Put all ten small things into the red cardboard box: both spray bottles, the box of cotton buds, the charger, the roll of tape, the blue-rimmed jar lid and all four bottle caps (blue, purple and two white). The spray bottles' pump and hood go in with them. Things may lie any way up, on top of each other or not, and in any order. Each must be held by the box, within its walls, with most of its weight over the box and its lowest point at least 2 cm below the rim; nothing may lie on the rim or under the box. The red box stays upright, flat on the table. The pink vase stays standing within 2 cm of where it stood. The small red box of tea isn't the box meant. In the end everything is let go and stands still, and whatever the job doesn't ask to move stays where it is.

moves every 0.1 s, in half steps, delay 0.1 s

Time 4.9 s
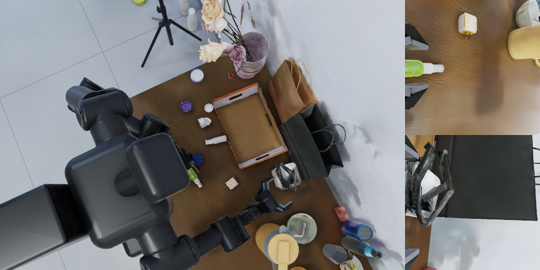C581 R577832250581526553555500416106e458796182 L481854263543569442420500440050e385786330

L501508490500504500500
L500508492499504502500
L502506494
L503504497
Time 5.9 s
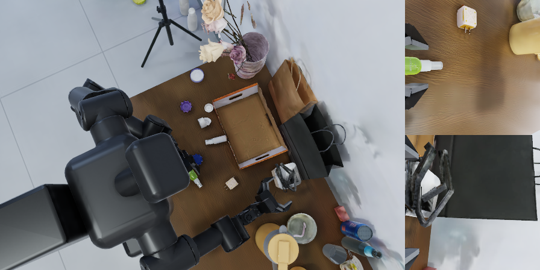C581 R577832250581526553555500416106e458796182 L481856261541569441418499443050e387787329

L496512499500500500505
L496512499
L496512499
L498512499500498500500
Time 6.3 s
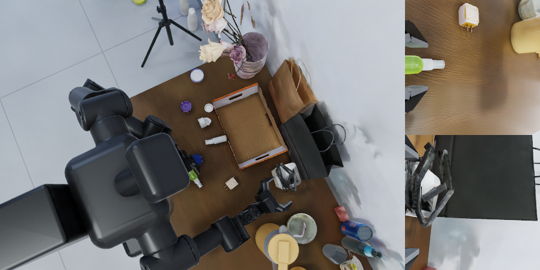C581 R577832250581526553555500416106e458796182 L481858261541569441418499443056e387787329

L498512499
L498514499
L498514499
L498512499500498500500
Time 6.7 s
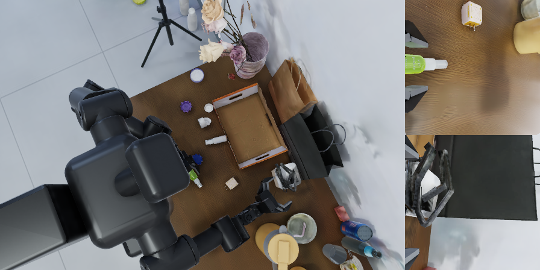C581 R577832250581526553555500416106e458796182 L480861261541569441418500443056e387788328

L501512498
L501512498
L500512500
L502512501500498500500
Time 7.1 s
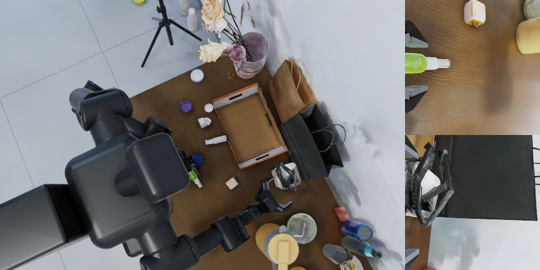C581 R577832250581526553555500416106e458796182 L480863261542569441419500442056e387788328

L500512500
L500512500
L500512500
L500512500
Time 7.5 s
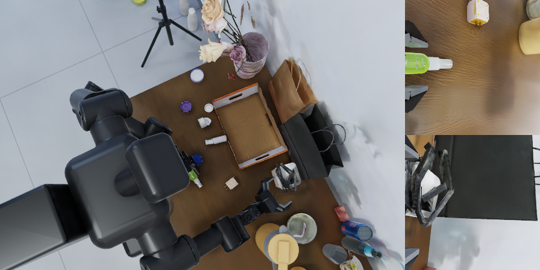C581 R577832250581526553555500416106e458796182 L480866261542570442419500441056e388789327

L501512498
L502512501
L502510501
L502510501
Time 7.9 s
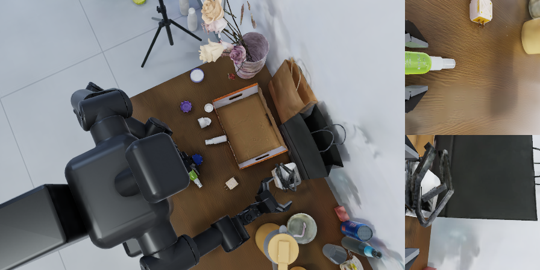C581 R577832250581526553555500416106e458796182 L480868261542570442419500441056e389789327

L500510500
L500510500
L500512500
L502510499
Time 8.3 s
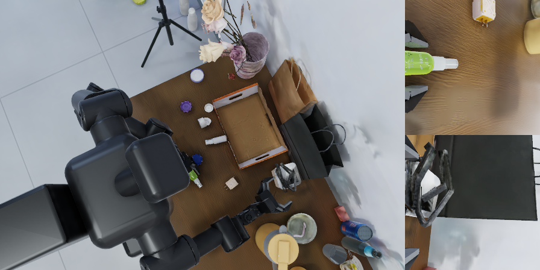C581 R577832250581526553555500416106e458796182 L480870261542569441419500441056e389790326

L500500500
L500500500
hold
hold
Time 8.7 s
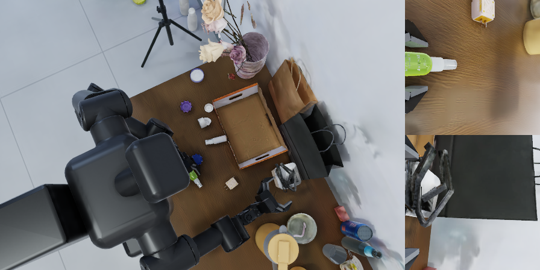C581 R577832250581526553555500416106e458796182 L481870261542569441419500441057e390790326

L498494499
L498486499
L498488499498500499460
L498496501498500499460
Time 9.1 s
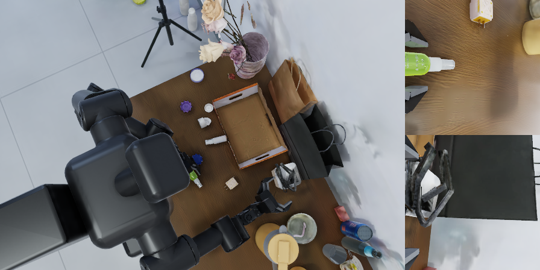C581 R577832250581526553555500416106e458796182 L481869260542569442419500441051e389790326

L499500502500500500460
L499502502500500500470
L498502501500500500470
L498502501500500500470
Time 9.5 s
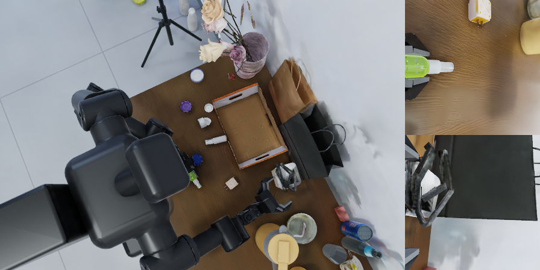C581 R577832250581526553555500416106e458796182 L481868260542569441419500441031e389790326

L499486502
L499470502
L500444500
L501430498
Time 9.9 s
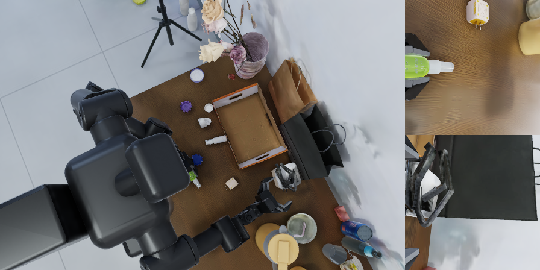C581 R577832250581526553555500416106e458796182 L481864261542569441419500441031e388789327

L501452498
L501482498
hold
hold
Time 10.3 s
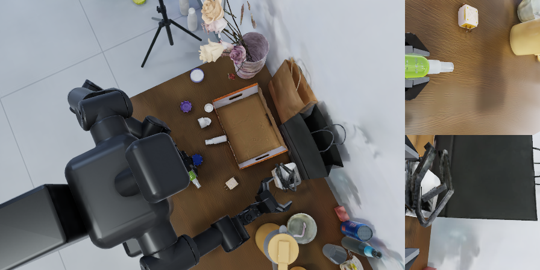C581 R577832250581526553555500416106e458796182 L481857261542569441419500441031e386787328

hold
L517480507
L533462516
L553452526490500491490
L558452528480500483490
L559466539479498481490
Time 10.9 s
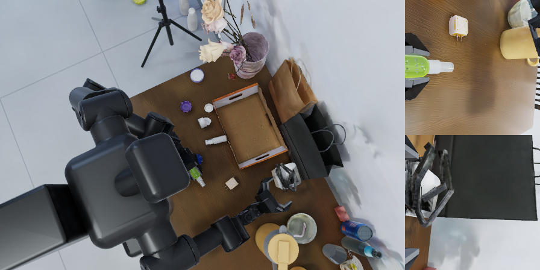C581 R577832250581526553555500416106e458796182 L487849263544564437419498442031e388788330

L559474539479498481490
L561480540485498487490
L566480539488498490490
L568478537494500492490
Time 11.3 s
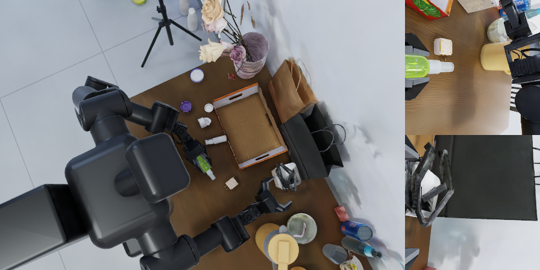C581 R577832250581526553555500416106e458796182 L498844270550549429419499442031e392789332

L567484539
L570482538
L571484536
L571486536
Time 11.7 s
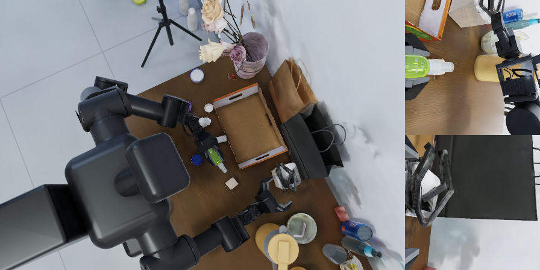C581 R577832250581526553555500416106e458796182 L510841277551547428418499442031e401792333

L571488536
L571488536
L571490536
L571496536
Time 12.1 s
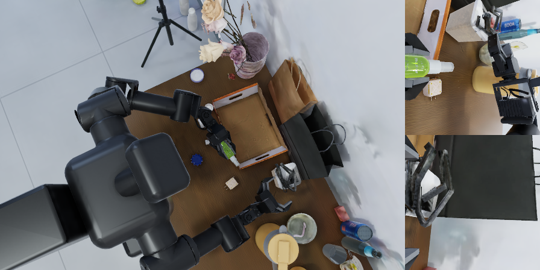C581 R577832250581526553555500416106e458796182 L521840283551547428419499442031e410794334

L570500538
L563514534
L557528532
L541548523503500503490
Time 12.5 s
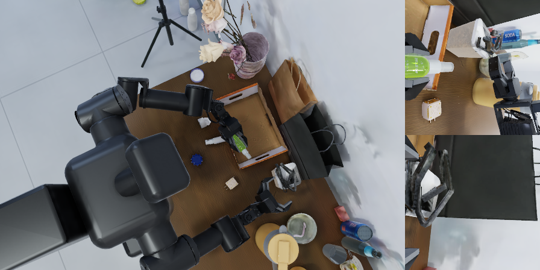C581 R577832250581526553555500416106e458796182 L535843291551547428419500442031e423795334

L530558518508500507490
L521562513517500512490
L515564511523500515490
L515560507523500515490
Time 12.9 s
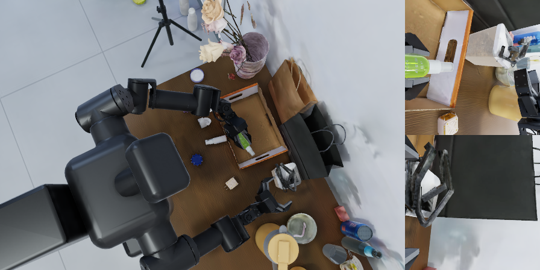C581 R577832250581526553555500416106e458796182 L540856295548557433419499441031e432794333

L515558507524502516490
L513540504514502508490
L512524502
L506514502500500500514
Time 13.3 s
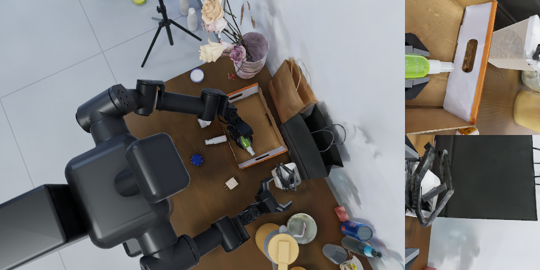C581 R577832250581526553555500416106e458796182 L542866297542569441419500442031e439794331

L504504499500500500513e509494511
L503498497500500500511e506492514
L501500502
L498476501499500498500
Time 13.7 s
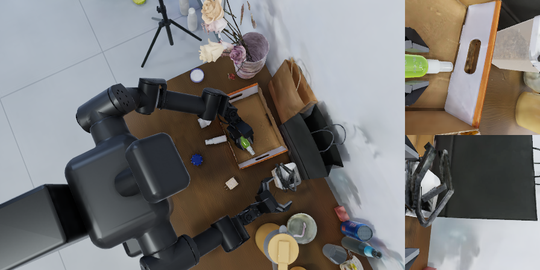C581 R577832250581526553555500416106e458796182 L542868297542569441419499441042e440793333

L494452500494500494500
L488436498481502486500
L484432499472504481500
L470434497474508484500
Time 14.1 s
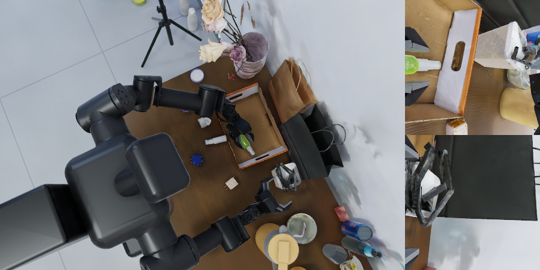C581 R577832250581526553555500416106e458796182 L542859296545562436418500442043e436793335

L460436494477510487500
L448454484486512492500
L439472479493512496500
L433488471494512498500
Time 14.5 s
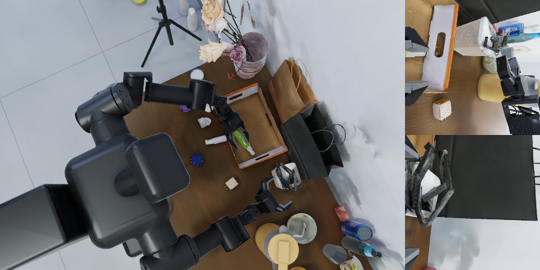C581 R577832250581526553555500416106e458796182 L533845294545546423414500449043e427792339

L432500469496512501500
L431506466498512501500
L431506466498514501500
L429508466496514501500
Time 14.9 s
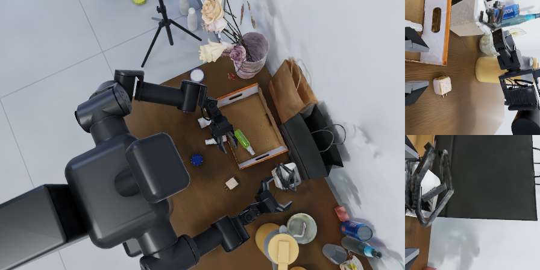C581 R577832250581526553555500416106e458796182 L520844288539544419410500457043e418792340

L431508466496514501500
L429508466498514501540
L430506468498514501540
L428506468496514501540
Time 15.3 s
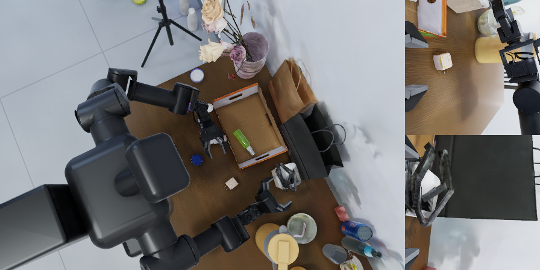C581 R577832250581526553555500416106e458796182 L509845283532542415406499465054e412791341

L429508466496514501532
L429508466498516501520
L431506466498516501509
L431504466496514501500
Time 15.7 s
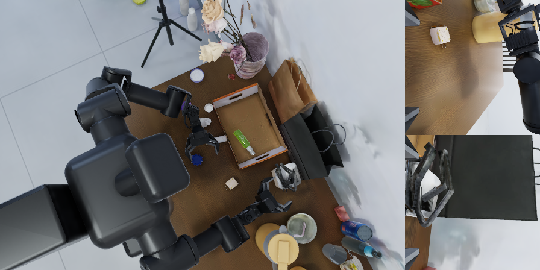C581 R577832250581526553555500416106e458796182 L493846276522541411403499476104e406789342

L429504466496514501500
L429506466496514501500
L430504468496514501500
L430504468497514503500
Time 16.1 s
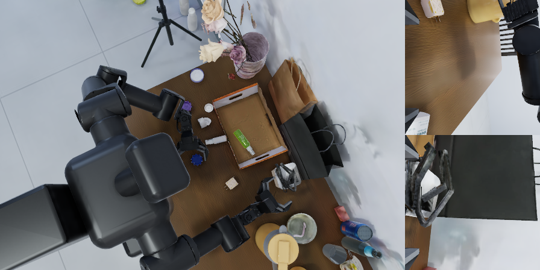C581 R577832250581526553555500416106e458796182 L480847270513538409401500486105e401787342

L431504466498514501500e473496492
L431506466496512501500e474496488
L433506467496510501500
L432512469501512502500
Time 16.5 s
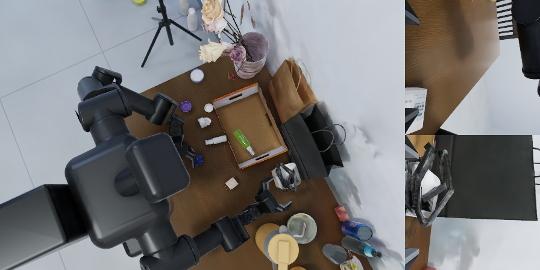C581 R577832250581526553555500416106e458796182 L467848264504537407400500495105e397786341

L432514469508512502500
L460506480506506502500
L464508481508506500500
L462516482515506500500
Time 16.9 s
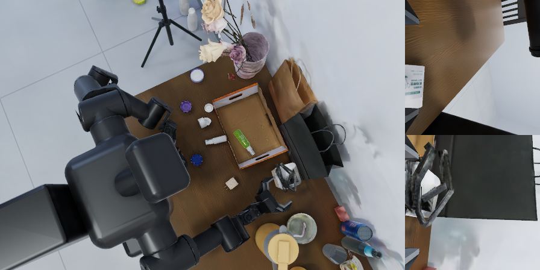C581 R577832250581526553555500416106e458796182 L457851260498542409400500502105e393785341

L458514479512506502500
L475506486506504502500
L482508490506504500500
L484514491509504499500
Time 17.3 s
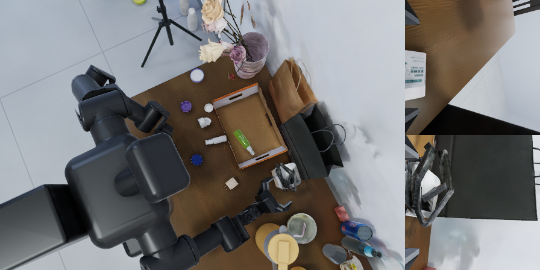C581 R577832250581526553555500416106e458796182 L451855257495550414400500506105e391783341

L483512488508502500500
L486508492506500502500
L488506490504502501500
L488508492504502501500
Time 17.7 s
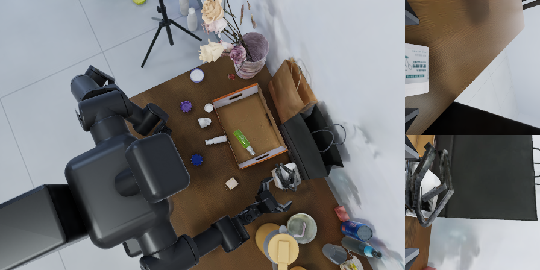C581 R577832250581526553555500416106e458796182 L449857257493556417400500508105e390783341

L488506492504502501500
L488506492504500499500
L490504491
L492500493
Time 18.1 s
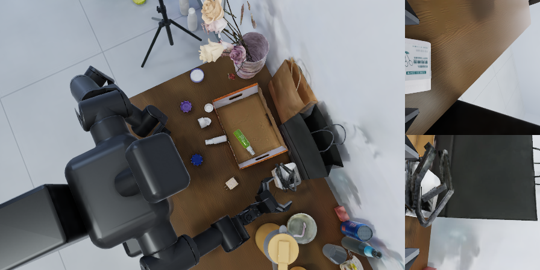C581 R577832250581526553555500416106e458796182 L447859256493559420400500509105e389783340

L495498496
L497498497
L497500497
L497498497
L499498498
hold
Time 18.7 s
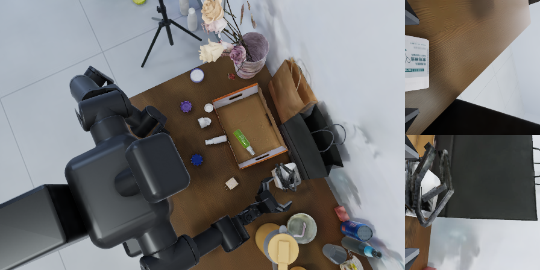C581 R577832250581526553555500416106e458796182 L446859255493559419400500509105e389783340

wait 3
L506516500
L513534500
L510540501
L506538500
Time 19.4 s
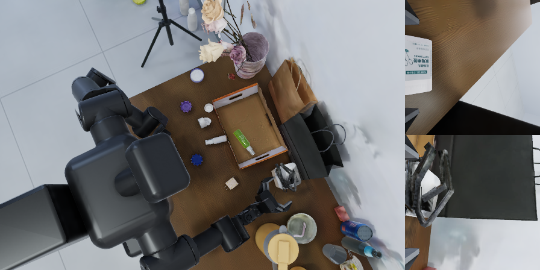C581 R577832250581526553555500416106e458796182 L447863255493558419400500508105e391785339

L502528501
L502518501
L502508501500502500460
L500502500500502500460
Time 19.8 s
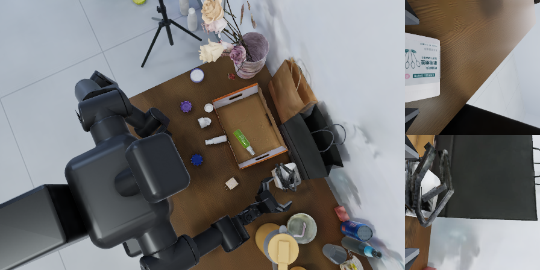C581 R577832250581526553555500416106e458796182 L448868255493559419400500509101e393787337

L500500500500500500460
L498502499500500500460
L498502499500500500460
L498500499500500500460
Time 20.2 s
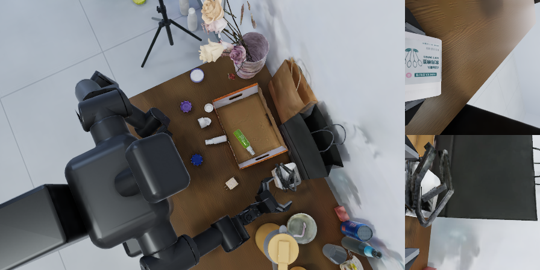C581 R577832250581526553555500416106e458796182 L448868255493559419400500509081e393787337

L498484499
L498468499
L500446500
L500432500
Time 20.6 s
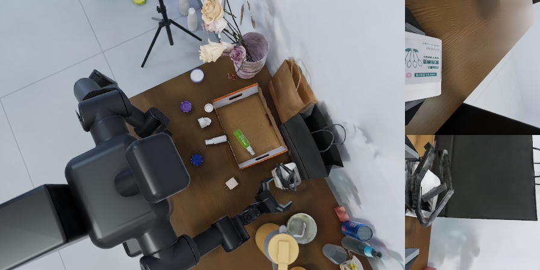C581 R577832250581526553555500416106e458796182 L448864255493559419400500509081e392786338

L498456499
L498486499
hold
hold
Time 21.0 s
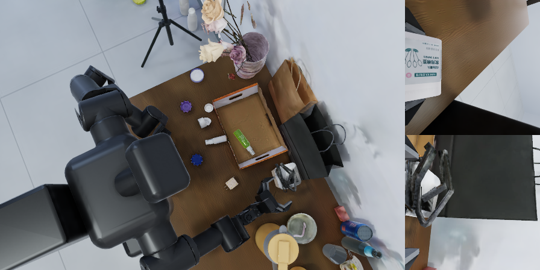C581 R577832250581526553555500416106e458796182 L448857255493559419400500509081e389783341

hold
L519476508
L537454515
L552442520
L556442523
L558446522
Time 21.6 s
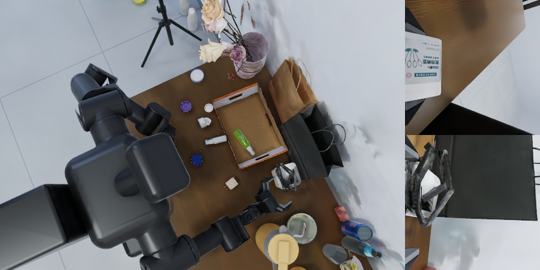C581 R577832250581526553555500416106e458796182 L454848258492558419400499509081e391783342

L560452522
L562458523
L566460524
L568466525
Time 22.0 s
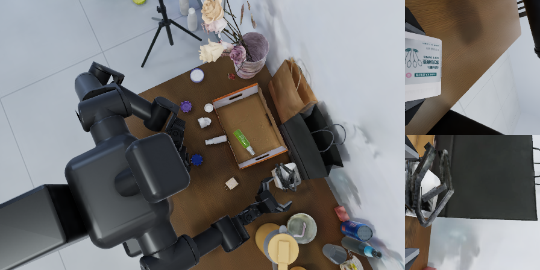C581 R577832250581526553555500416106e458796182 L465839262492558419400498509081e396784344

L570472525
L573480528
L575486529
L575492529502490499490
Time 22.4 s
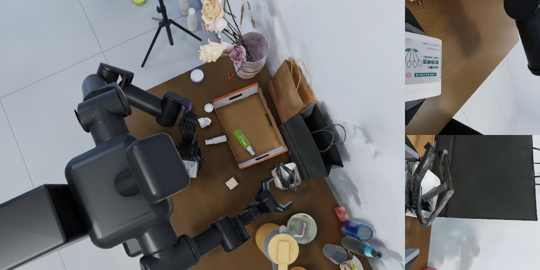C581 R577832250581526553555500416106e458796182 L478835267492558419400499509081e403787344

L575496529501480498490
L573502528501476498490
L571508528501474498490
L571510528501472498490
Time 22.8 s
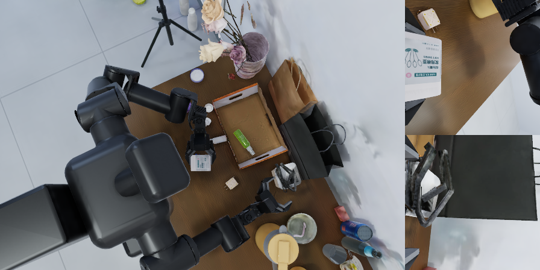C581 R577832250581526553555500416106e458796182 L492835273503559419400499496081e409789343

L568514529500472500490
L567514527500472500490
L569512527500472500490
L569512527500472500490
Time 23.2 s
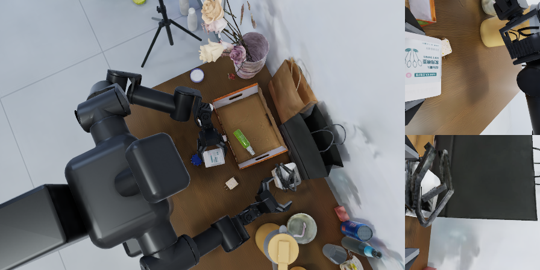C581 R577832250581526553555500416106e458796182 L506838279519559422403499476081e412792339

L569512527501470498490
L569512527499470498490e516516467
L567512527498470499490
L567514527500470500490
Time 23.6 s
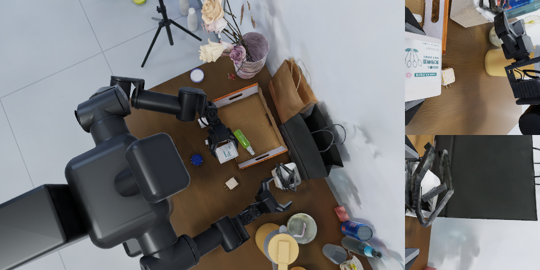C581 R577832250581526553555500416106e458796182 L518840284534559427409500458081e415794335

L565514526500470500490
L569512527501470498490
L569512527501472498490
L569510527498474499490
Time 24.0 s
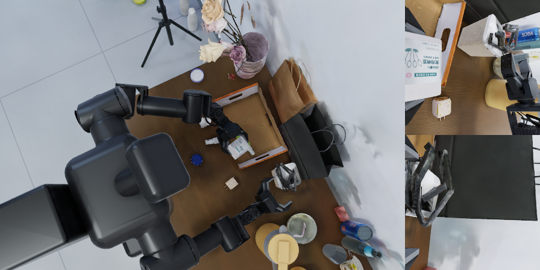C581 R577832250581526553555500416106e458796182 L533844290551559437422500437081e420797328

L570510530498472499490
L569514527500474500490
L568516525500476500490e545498497
L564524522501480498490e550492509
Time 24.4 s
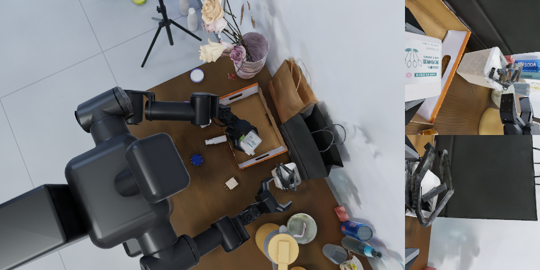C581 R577832250581526553555500416106e458796182 L546848296562559448436499423081e428798323

L558534522502488499490
L550546515
L547550510
L538556505
